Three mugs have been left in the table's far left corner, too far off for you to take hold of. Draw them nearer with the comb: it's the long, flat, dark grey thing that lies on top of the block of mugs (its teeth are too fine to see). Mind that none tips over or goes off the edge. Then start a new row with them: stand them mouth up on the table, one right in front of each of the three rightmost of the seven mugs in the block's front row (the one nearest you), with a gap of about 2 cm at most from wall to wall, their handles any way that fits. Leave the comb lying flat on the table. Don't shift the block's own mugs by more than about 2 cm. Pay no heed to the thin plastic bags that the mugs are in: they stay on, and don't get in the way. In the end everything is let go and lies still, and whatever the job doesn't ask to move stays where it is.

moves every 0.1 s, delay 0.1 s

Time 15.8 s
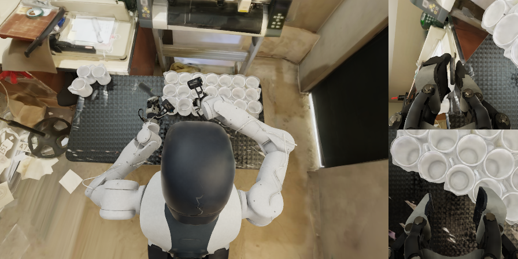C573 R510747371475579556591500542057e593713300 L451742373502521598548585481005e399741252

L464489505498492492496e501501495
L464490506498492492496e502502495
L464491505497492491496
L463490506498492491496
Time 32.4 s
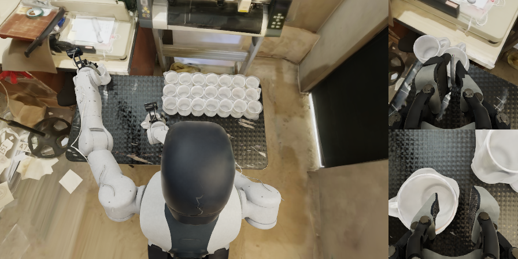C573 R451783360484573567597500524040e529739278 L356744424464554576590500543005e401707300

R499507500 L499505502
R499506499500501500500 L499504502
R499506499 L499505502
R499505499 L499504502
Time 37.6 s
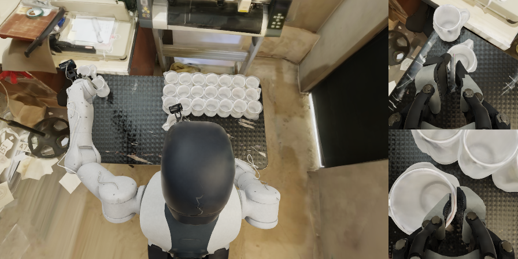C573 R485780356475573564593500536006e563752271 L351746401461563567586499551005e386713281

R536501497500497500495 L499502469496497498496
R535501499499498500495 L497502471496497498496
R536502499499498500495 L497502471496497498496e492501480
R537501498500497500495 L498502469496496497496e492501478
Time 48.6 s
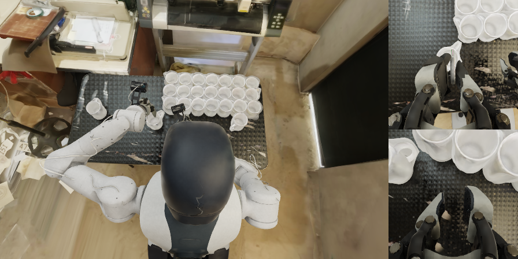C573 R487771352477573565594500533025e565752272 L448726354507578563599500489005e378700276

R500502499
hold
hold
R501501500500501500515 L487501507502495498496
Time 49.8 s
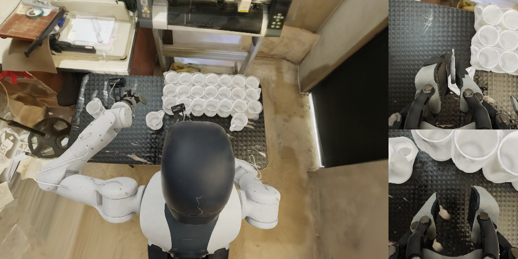C573 R488771352478573565594500533040e564752271 L425728369499565576598485514005e374703263

L468511514505491496496e505522488
L470514515506491495496
L471516514505492495496
L471518513505492495496
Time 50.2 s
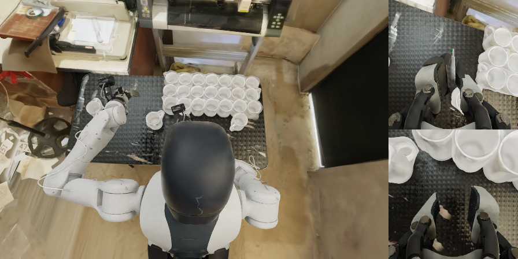C573 R487771352478573564594500533040e563752271 L414731375494559581595479522005e375710259

L471519514506492495496
L473520513505493495496e514529493
L473522512505493496496e516530494
L473524512506492495496
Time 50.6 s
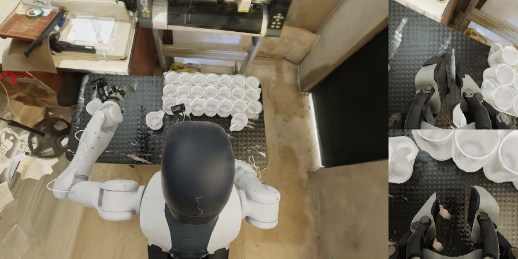C573 R487771352478573564595500533040e563752271 L402738382488551585590470530005e380720256

L475525511505493496496
L475525511505494496496
L475525512505494496496
L476527511504493496496
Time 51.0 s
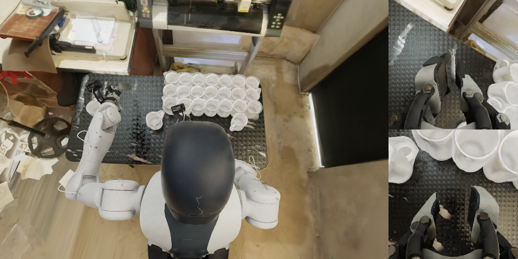C573 R488771352478573564595500533040e563752271 L394746387484546588586463535005e386728255

Re497502496 L477526511505494496496
Re497502495 L477526512506494496496
L476527511505494496496
L478527511504495496496
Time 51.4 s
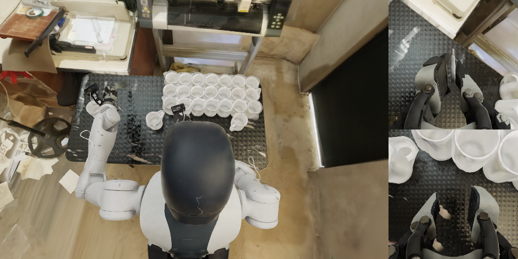C573 R487771352478573564594500533040e562753270 L384758393479539589580455539005e393735257

L478527510505495496496
L479528509505494496496e519513512
R486501502500503500500 L492531502501497495496e517512506
R471502505500505500500 L505532495498500495496
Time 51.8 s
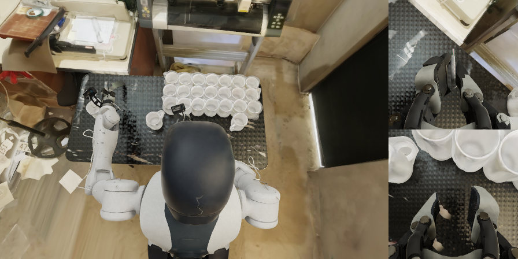C573 R487772352480573565595500530040e559752270 L377769396475536590576449541005e398739260

R467501504500503500500 L508527493497501496496
R468499505501503500500 L515531489495502496496
R469500506501505500500e463493497 L523534486493504495495
R467500505500504501500e461492496 L529536485491505495495
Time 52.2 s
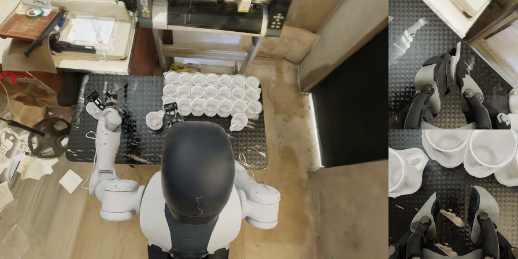C573 R476773355484573566597499525040e550750272 L381775394478539590574447541006e401741259

R465502503499504501500 L528536488491505495494
R468502505500505500500 L527536491492505495494
R469499505501504500500 L524535492493505496494
R479498503 L516525494495503497494
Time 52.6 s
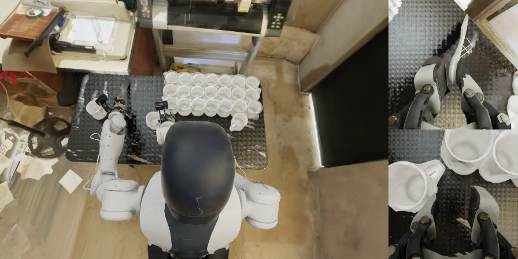C573 R463774358488573567598499518040e535745273 L391788391487548587574447541007e402742258

R483498503500501501500 L513521497495502498494
R485499504500502501500 L513520498495502498493
R485499503 L513520498495503497493
R491499502e492493503 L507514497497502498493e505503502
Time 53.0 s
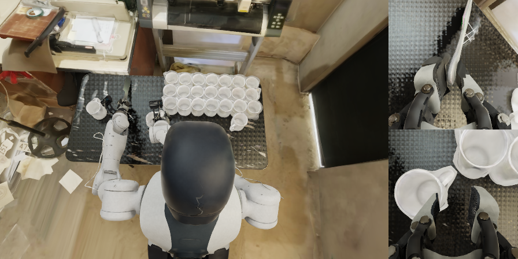C573 R457774359489573567599500516040e529742274 L396793391491553585574447541007e404743259

R493499502500502500500 L505512497497501499493
R496499502e497494506 L504510497e503502501
R493498501 L504510497
R496498503e500496506 L504509497e502501501
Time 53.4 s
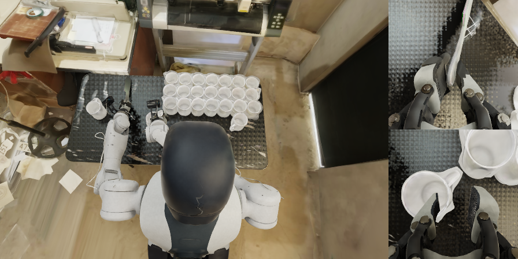C573 R455775359491573567599500514040e526739275 L397795391492554584574447541007e405743260

R496499502 L505510497497501499493
R497498502e500497505 L503509497e501500501
R496499501 L504510497
R498498502e500497504 L503508497e501501500
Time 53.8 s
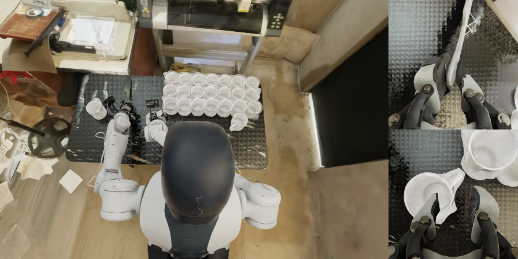C573 R454775360491573567599500514040e526738276 L398797391493555583574447541007e405743260

R497499501501501500500 L504509497498501499493
R495498502 L504510497498501498493
R493499501 L504511497497501498493
R495498502500501500500 L504510497497501499493
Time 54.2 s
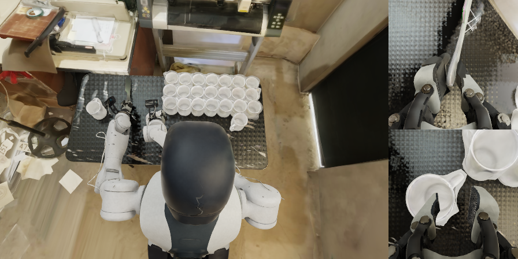C573 R452775360491573567599500513040e525737277 L399798391494555583574447541007e406743261

R498498502 L504509497
R499497503 L503508496
R499498501 L502507496
L502507496
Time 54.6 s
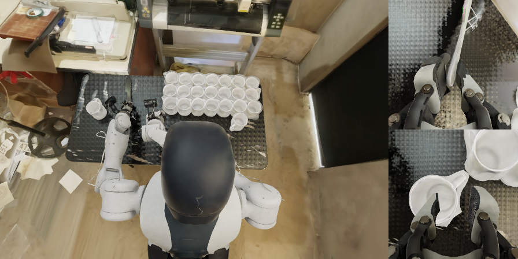C573 R452775360492574567599500512040e525735280 L399798391495556583574447541007e406743261

L502507496
L502507496
L501506497
L501505497
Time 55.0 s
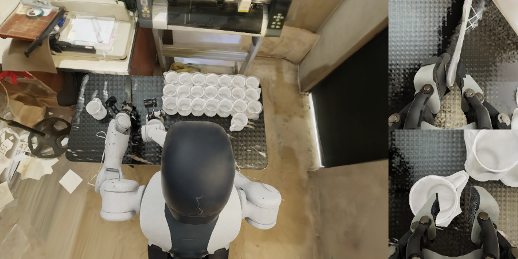C573 R451775360492574567599500512040e525735280 L399799391495556582574447541008e406743261

L500503498
L500503498
L500502498
L500502498
L500502498
L500502499
L500502499
L500502499
L500502499
L499502499
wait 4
L500500500500500500514
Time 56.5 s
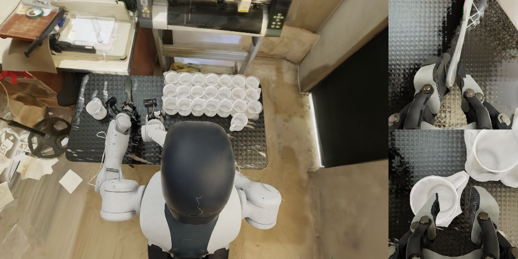C573 R451774360492573567599500512040e525735280 L400800390495557582574447541008e406744261

L500500500500500500513
L500498501501500500510
L499494503
L499494503
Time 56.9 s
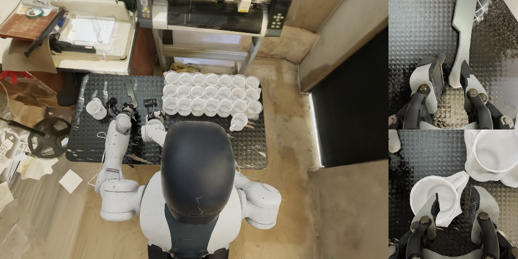C573 R451774360492573567599500512040e525735280 L400802389495558581574447542018e406744261

L499494503
L499495503
L502485494
L505474486
L503464486501500503500
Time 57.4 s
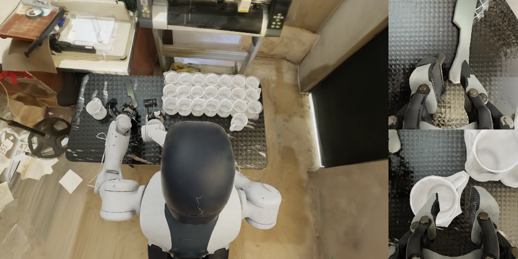C573 R451774360492573567599500512040e525735280 L401799385495560580574448543019e404743258

L500461488501501506500
L498459492500502507500
L496459492499502507500
L490459494499502508500
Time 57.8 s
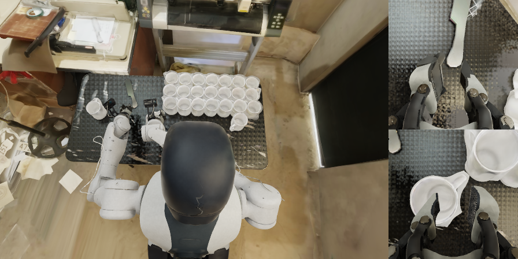C573 R451774360492573567599500512040e525735280 L400787379491562578578456544019e398740251

L484463494499502509500
L476470496498502509500
L471475497498502509500
L467482498498502508500e486486499
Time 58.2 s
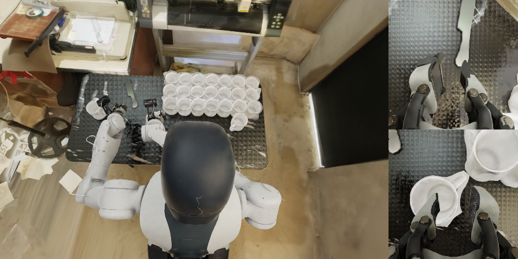C573 R451774360492573567599500512040e525735280 L392778376486566574583468545019e390734250

L466486498498502507500e489488499
L465490499498502506500
L464491500499502506500
L464492500498502506500
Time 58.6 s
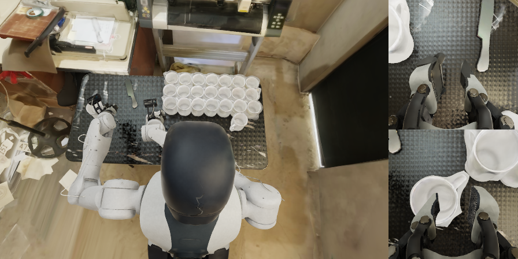C573 R451774360492573567599500512040e525735280 L378777374482568571587477544019e386729250

L465492500498502506500
L465490501498502506500
L466490501498502506500
L466490501498502506500
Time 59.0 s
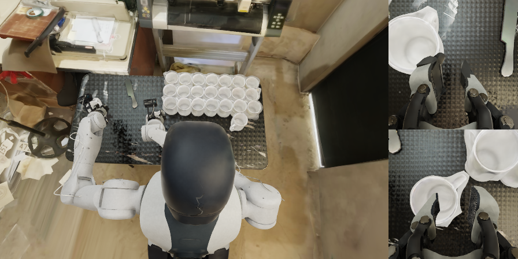C573 R451774360492573567599500512040e525735280 L364777373478571567589487543019e382724251

L467491501498502505500
L469491501498502505500
L473491502499502504500
L479492503500502503500e499498505
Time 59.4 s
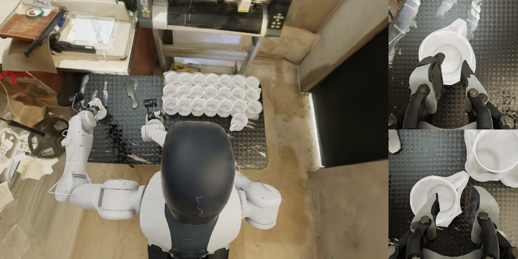C573 R451774360492573567599500512040e525735280 L353777371476573564591493542019e380720253

L489492504501502502500e501500503
L492491505501501502500
L491491505
L491491505501502502500
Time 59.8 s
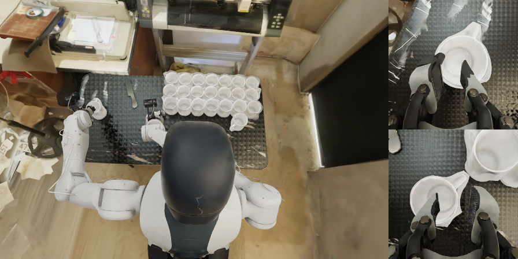C573 R451774360492573567599500512040e525735280 L347777371474574562591497541019e379719254

L493492505
L494492505
L494492505501502502500
L495492506
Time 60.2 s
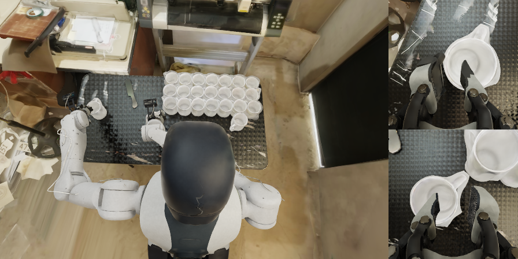C573 R451774360492573567599500512040e525735280 L344777370474574562591498540019e379718255

L495491506
L496492505
L498492506
L501492507
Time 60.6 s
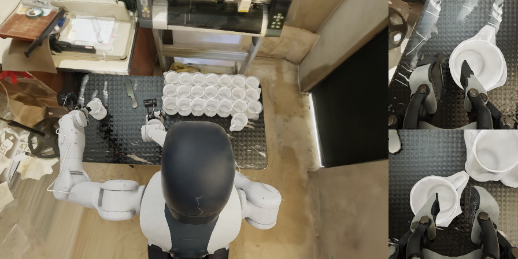C573 R451774360492573567599500512040e525735280 L342777370474574561592500540019e379718256

L502491507
L502492506
L502492506
L502492506
L502492506
L502492506
L500494504
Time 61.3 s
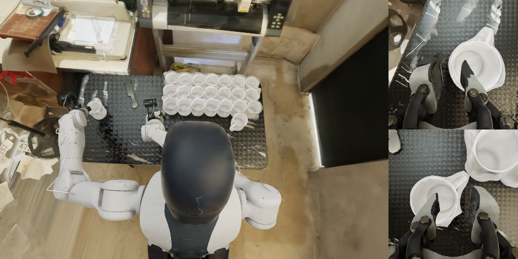C573 R451774360492573567599500512040e525735280 L342776371474574562592499539019e379718256

L500496503
L500497502
L500498502
L500498501
L500498501
L500498501
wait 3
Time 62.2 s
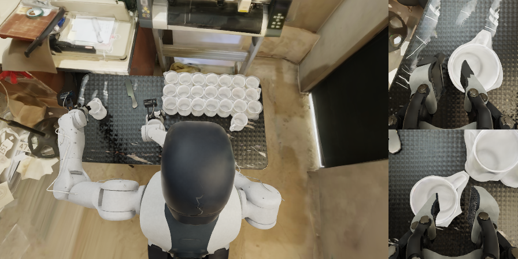C573 R451774360492573567599500512040e525735280 L342775372474573563592499539019e379718256

hold
hold
R500510500 L500510501499500500520
R500518500 L500517501499500500520
R501523498 L501521501500500500514
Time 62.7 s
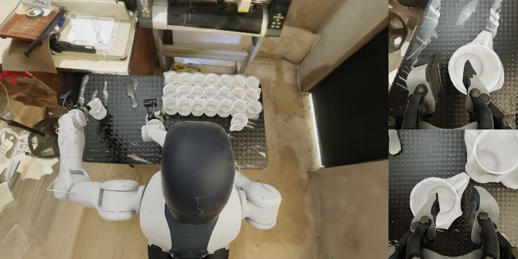C573 R451776361492573568599500512040e525735280 L342777372474573563592500539031e379718256

R501514499 L501512501
R500511499 L500510500
R499511499500499500500 L500509501
R501511500 L501511501
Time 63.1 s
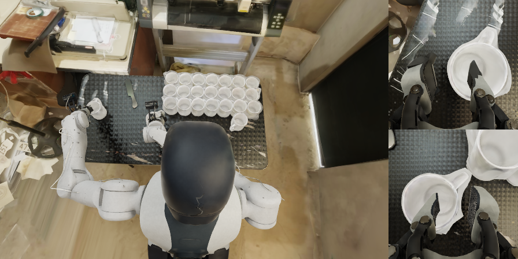C573 R451782361491573568599500513040e525735279 L341782372474573563592500539039e381720258

R501510499 L501509501
R501509499 L500508501
R500508499 L500508500
R500507499 L501507501
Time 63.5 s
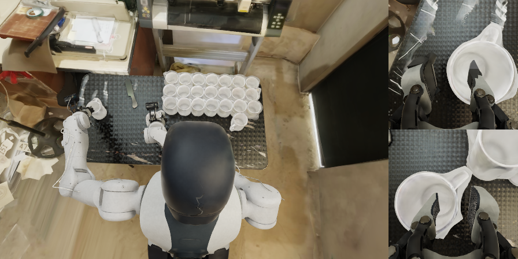C573 R452785361491573568599500513040e525736278 L341785372474573563592499539039e382722258

R500507500 L501507501
R500505499 L501505501
L501503500
hold
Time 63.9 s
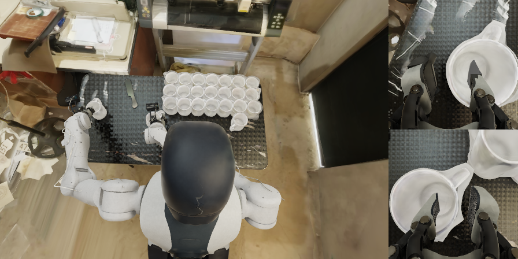C573 R452787360491573568599500513040e525736278 L341787372474573563592499539039e382722259

hold
hold
R500500500500499500460 L501501500499500500460
R500500500500500500460 L501501500499500500460
R500500500500500500473 L500500500500500500473
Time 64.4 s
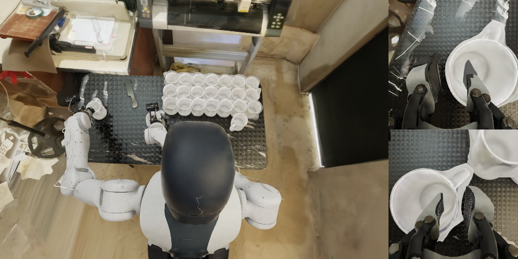C573 R452787361491573568599500513008e525736279 L342787373474573563592500539008e382722259

R499501500500500500493 L500501500500500500493
R499500500500500500495 L500501500500500500495
R499500500500500500495 L500501500500500500495
R500500499500500500495 L500501500500500500495
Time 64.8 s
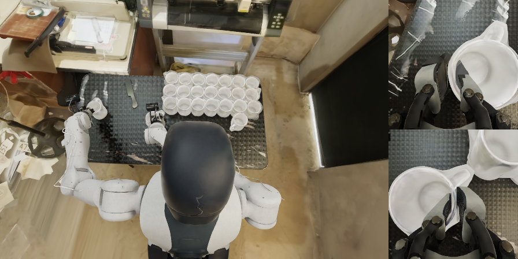C573 R452787361491573568599500513006e526736279 L342787373474573563592500539006e382722259

R500488499 L500488500
R499475500 L501476500
R498477503 L499477502
R497487504 L497487502
